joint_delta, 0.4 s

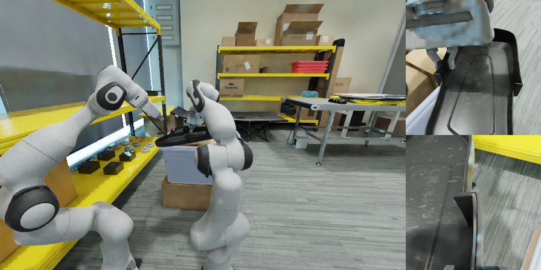R joints 22 -9 -8 -82 26 60 -43, 374 -63 663, -33 33 -88, 89 42 -17, 6. L joints -25 -52 -2 -111 -20 99 71, 220 58 777, 41 -56 -72, -83 -56 -4, 47. Camera -520 -225 943, 94 9 -32, 10 -100 0

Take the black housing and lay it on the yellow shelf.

R503512496527519474494494 L465489491461478525532504
